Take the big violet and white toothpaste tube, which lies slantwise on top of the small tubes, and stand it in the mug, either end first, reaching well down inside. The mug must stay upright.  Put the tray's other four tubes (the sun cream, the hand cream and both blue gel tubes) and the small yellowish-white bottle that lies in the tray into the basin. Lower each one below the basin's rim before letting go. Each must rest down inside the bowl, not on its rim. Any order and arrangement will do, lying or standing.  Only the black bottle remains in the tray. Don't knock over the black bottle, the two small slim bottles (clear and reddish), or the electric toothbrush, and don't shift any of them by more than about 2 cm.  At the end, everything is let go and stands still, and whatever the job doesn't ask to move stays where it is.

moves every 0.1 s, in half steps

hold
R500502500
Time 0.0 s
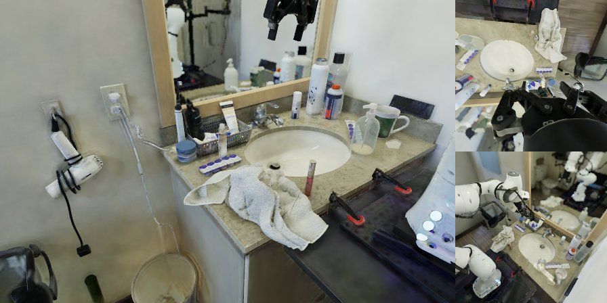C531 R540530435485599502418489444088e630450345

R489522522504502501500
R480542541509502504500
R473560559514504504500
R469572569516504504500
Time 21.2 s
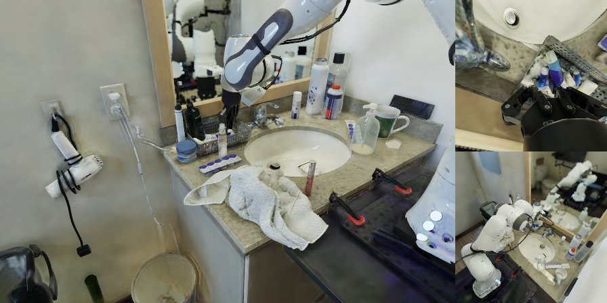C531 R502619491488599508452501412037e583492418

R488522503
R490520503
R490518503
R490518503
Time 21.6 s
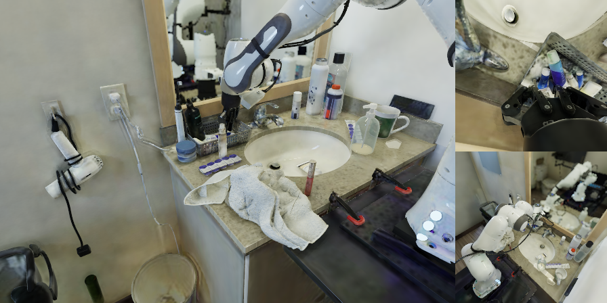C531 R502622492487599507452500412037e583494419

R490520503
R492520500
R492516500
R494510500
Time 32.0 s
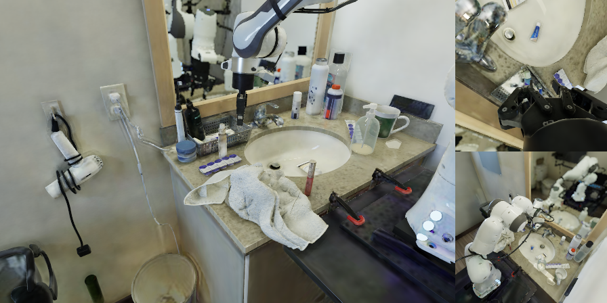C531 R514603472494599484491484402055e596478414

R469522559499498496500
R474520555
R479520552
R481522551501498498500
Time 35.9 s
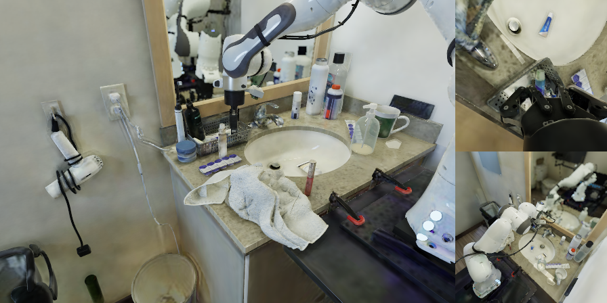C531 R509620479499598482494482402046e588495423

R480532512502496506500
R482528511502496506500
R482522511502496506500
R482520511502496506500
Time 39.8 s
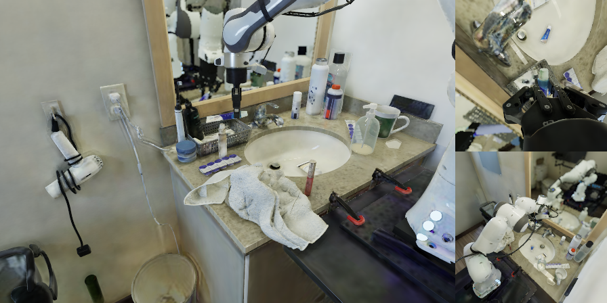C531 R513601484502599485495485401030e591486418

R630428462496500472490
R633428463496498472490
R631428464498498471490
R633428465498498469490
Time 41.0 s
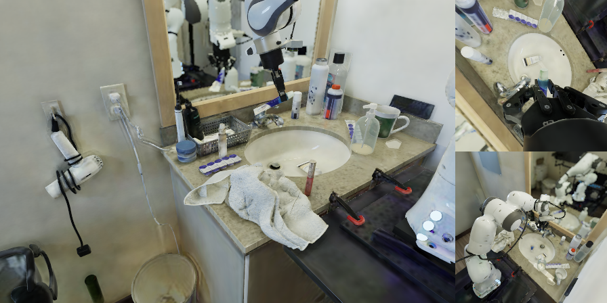C531 R556585484534593486492488401030e599471408

R633444478499500467490
R633446479499500467490
R631446480497500468490
R632448482497500468490
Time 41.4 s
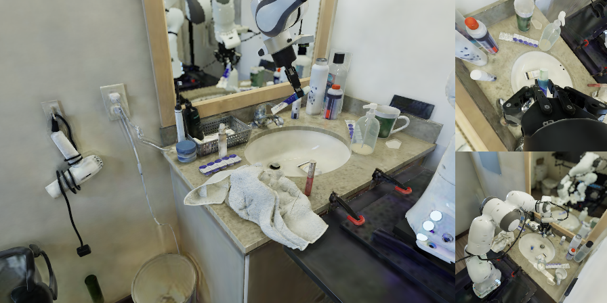C531 R571582486546588486491489401030e601469407

R631448484499500467490
R629450485499500467490
R629450485499500467490
R629450485499500467490
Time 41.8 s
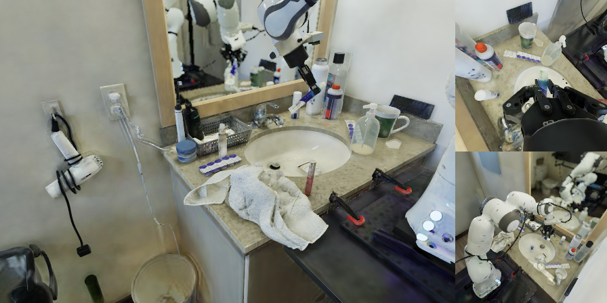C531 R586580489558581487491491401030e602469407

R629450485499500467490
R627448485499502467490
R626448484499502467490
R624446484499502467490
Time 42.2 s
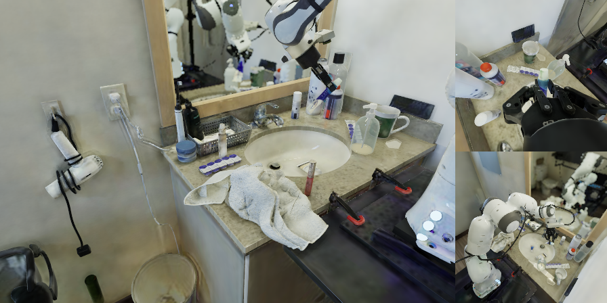C531 R602578491568572488490493401030e603469407

R622448485499502467490
R622448485499502467490
R621450487499502467490
R621452487499502467490
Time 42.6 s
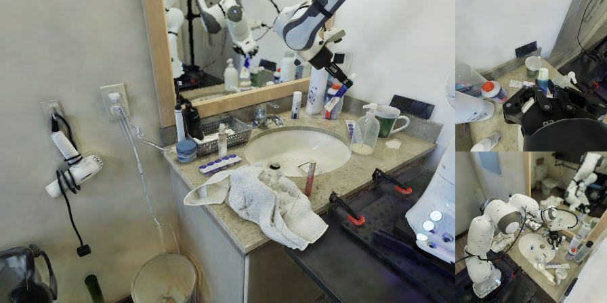C531 R617575494578562490491495401030e604469408

R619454486499504467490
R619458486500504469490
R618462484500504469490
R617464482502504468490
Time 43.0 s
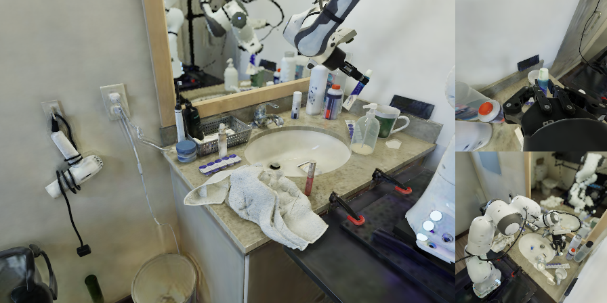C531 R632572496585552490491496400030e606470409

R617466480502504468490
R616470476502506470490
R611472473503506474490
R600474472504506476490
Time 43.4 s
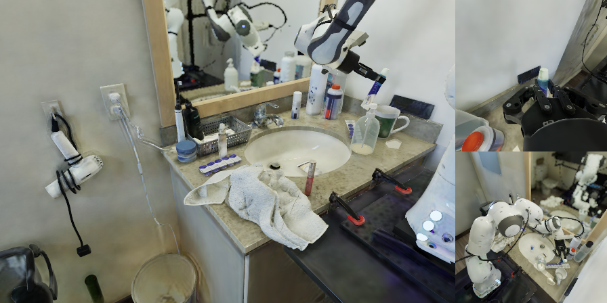C531 R647572496591541490491496400030e607470410

R584476473505504480490
R570478474504504484490
R560480475504502486490
R551480475505502488490
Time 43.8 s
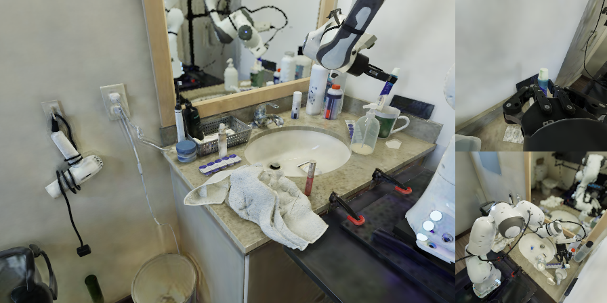C531 R656571495593535490491497401030e609471411

R547480476506502490490
R541482476506504492490
R539482477506504492490
R537482477506504492490
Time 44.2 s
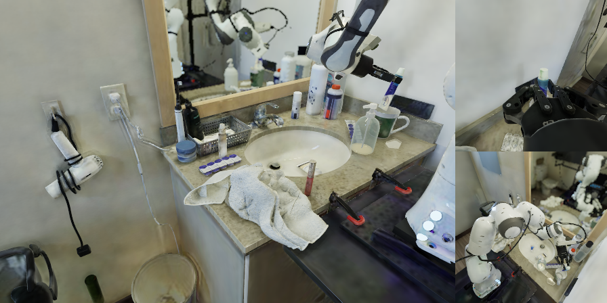C531 R660571495594532490490497401030e609471412

R537484477504502493490
R535484478505502495490
R530484479505502495490
R525482478505504496490
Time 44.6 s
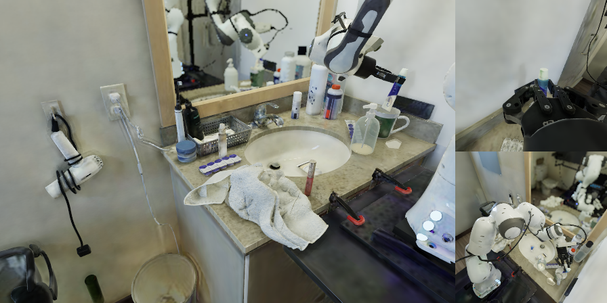C531 R662572494595531490491497400030e610471412

R519480480505504496490
R517480481505504496490
R517480481505502496490
R517480481505502496490
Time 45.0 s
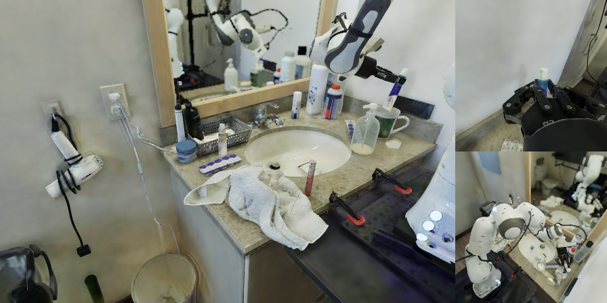C531 R663572494595530490490498400030e610471412

R516480481505502496490
R510482483
R502482485
R497486490
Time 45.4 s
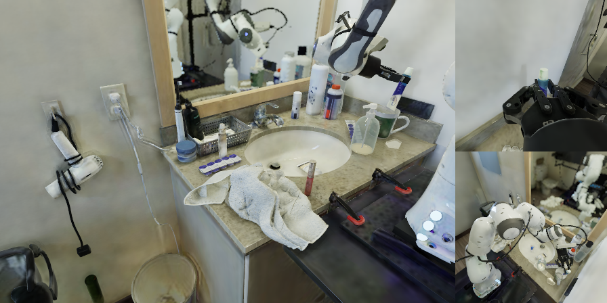C531 R665570493595530490489500401030e611470411

R494490493
R495496497
hold
hold
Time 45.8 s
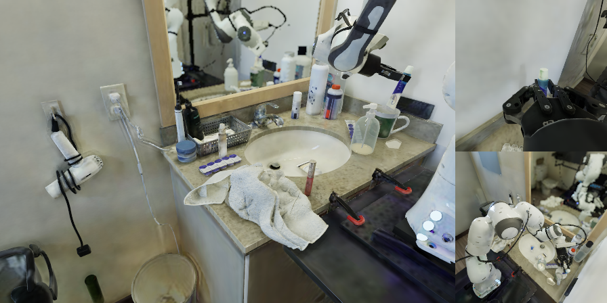C531 R664569492595530491490500401030e611469409

R502504501
R503504503
R501504504
R501504504
R499504504
R499504504
R499504504
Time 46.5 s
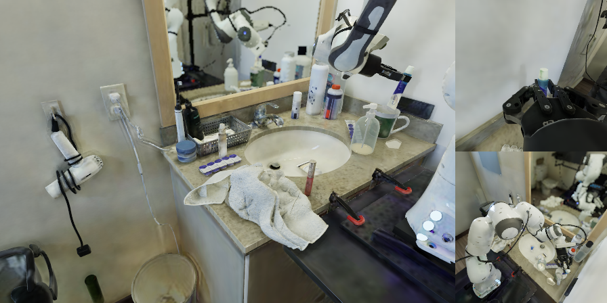C531 R665569491595530490490500401030e612469410

R499502504
R499500504
R499500504
R499498504
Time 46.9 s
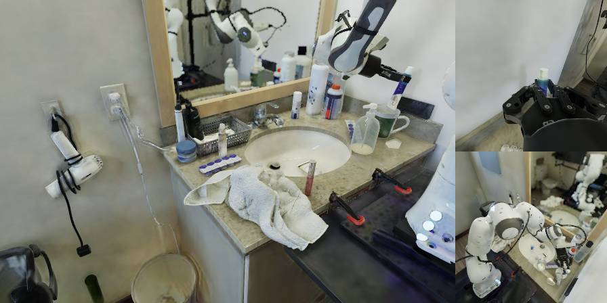C531 R665569491595530490490500401030e611469410

R499498504
hold
hold
hold
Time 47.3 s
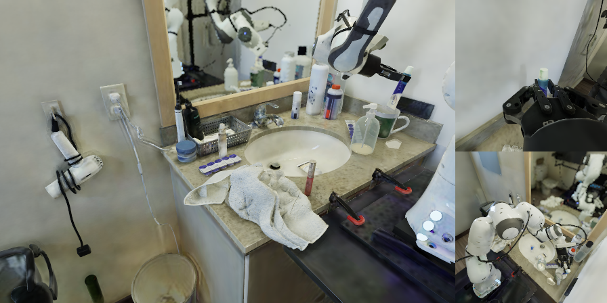C531 R665569492595529490490500401030e611470410

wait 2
R497514497
R496530495
R493556491
R491578490
R492590492
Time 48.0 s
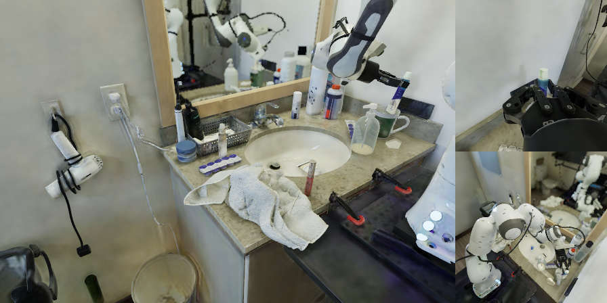C531 R664575490595528489489500401030e611472413

R493588498
R495576504
R496550507
R496540509
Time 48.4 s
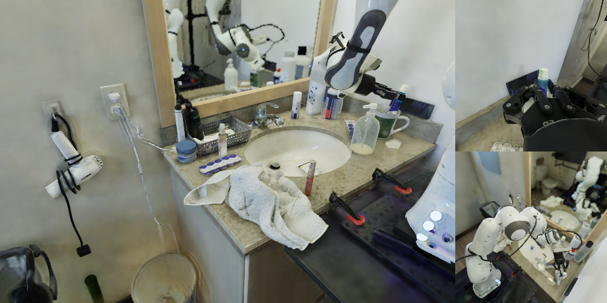C531 R664585489596527489489499401030e609477418

R498534509
R498534507
R498534507
R500528506
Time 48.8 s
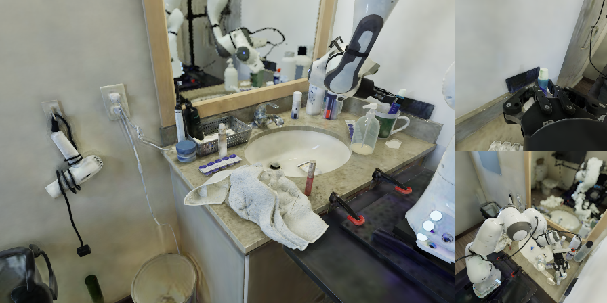C531 R664589490596527489489499401030e609480420

R500526506
R500526506
R500526506
R500526506
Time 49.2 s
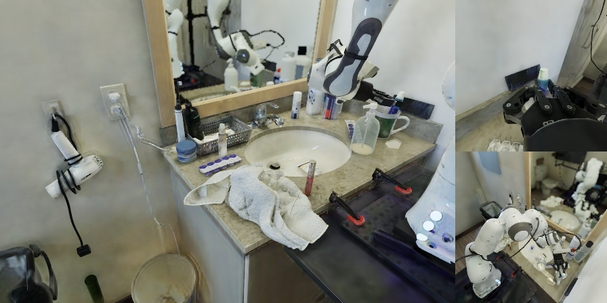C531 R664592490596528489489499401030e609481421

R500520506502498506521
R500516506502498506521
R501512504502500506521
R501510504501500504520
